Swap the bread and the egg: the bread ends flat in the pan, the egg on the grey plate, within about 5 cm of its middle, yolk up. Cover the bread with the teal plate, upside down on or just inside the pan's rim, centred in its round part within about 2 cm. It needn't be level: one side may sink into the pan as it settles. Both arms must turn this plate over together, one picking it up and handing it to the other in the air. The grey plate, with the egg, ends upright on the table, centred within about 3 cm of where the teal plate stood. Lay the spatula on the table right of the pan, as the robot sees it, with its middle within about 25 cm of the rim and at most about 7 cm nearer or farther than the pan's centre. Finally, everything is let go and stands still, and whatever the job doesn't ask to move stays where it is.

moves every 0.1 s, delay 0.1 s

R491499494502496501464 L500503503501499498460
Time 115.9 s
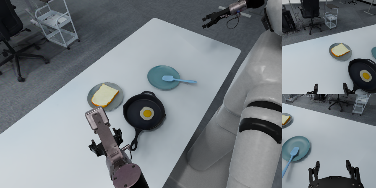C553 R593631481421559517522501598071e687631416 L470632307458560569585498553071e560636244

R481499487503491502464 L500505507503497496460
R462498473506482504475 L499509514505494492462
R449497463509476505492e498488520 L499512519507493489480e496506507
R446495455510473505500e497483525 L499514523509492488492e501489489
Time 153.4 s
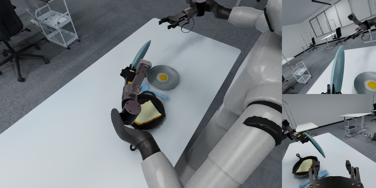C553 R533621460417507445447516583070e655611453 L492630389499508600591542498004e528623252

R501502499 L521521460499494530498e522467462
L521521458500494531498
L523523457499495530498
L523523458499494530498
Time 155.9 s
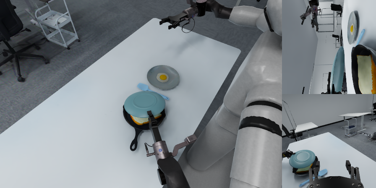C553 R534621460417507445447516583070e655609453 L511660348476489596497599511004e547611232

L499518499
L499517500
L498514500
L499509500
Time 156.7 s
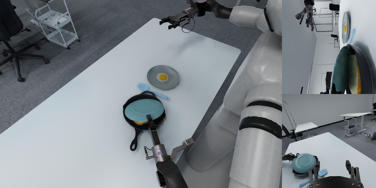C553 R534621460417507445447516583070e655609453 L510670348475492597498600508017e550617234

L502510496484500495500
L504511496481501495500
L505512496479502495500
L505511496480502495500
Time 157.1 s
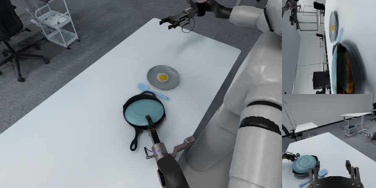C553 R534621460417507445447516583070e655609453 L509674346474517595505599483028e542604232

L506511497482502495500
L506509498486502496500
L505506498490501498500
L503504499495501499500
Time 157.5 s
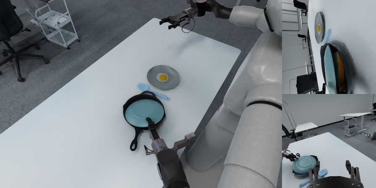C553 R534621460417507445447516583070e655609453 L510678345477541588510591460028e531590236

L503502500
hold
hold
hold
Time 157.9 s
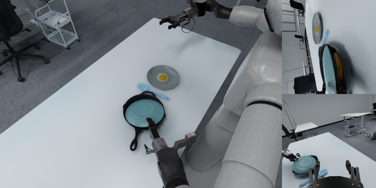C553 R534621460417507445447516583070e655609453 L511679345478542588510591459028e528587238

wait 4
L501500498
L501499496
L503497493
L504496491
L506492488499501500512
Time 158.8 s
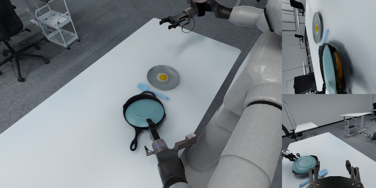C553 R534621460417507445447516583070e655609453 L511678342478542588511591459028e524581243

L505487486500500500512
L505482484499501500508
L505479483
L504482487e502474508
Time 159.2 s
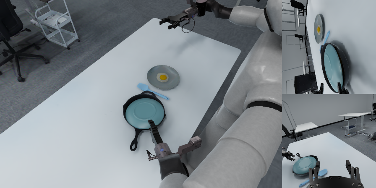C553 R534621460417507445447516583070e655609453 L513672337478542588511591459040e519571250

L503487491e507484499
L500492497
L499497500
hold
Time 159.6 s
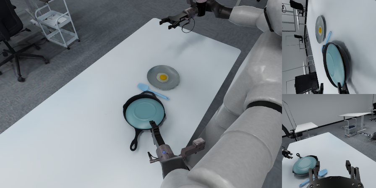C553 R534621460417507445447516583070e655609453 L514667334478543588511590458040e520563252

hold
hold
hold
hold
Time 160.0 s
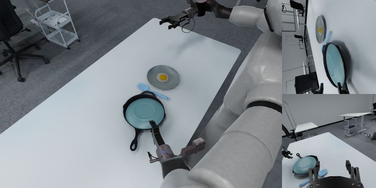C553 R534621460417507445447516583070e655609453 L514667334478543588511590459040e520563252

hold
hold
hold
hold
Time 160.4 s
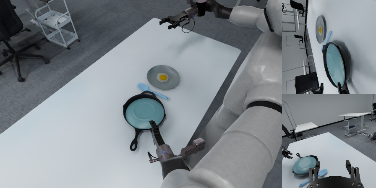C553 R534621460417507445447516583070e655609453 L514667334478543588511590459040e520563252

hold
hold
hold
hold
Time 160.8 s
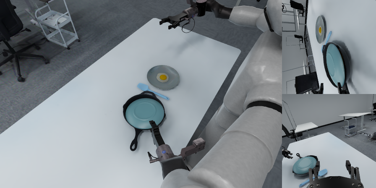C553 R534621460417507445447516583070e655609453 L514667334478543588511590459040e520563252

done
